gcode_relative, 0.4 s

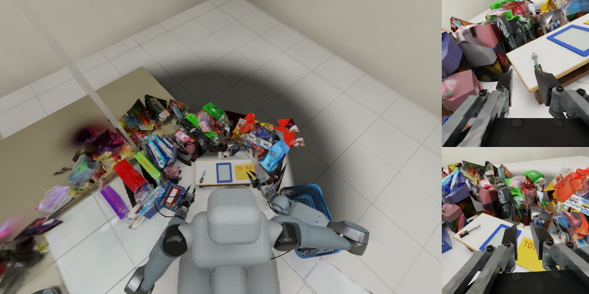R 403 -155 365, 80 47 -37, 50 -86 0, 20. L 368 222 222, 91 -25 -33, -35 -89 -28, 31. Camera -85 35 1647, 47 -1 -88, -3 -100 -1

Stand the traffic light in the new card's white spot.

T1 G91 G1 X0.0 Y0.0 Z0.0 A0.0 B0.0 C0.0 S20.6
T2 G91 G1 X13.3 Y-22.7 Z-5.3 A-15.1 B-6.1 C3.7 S30.0
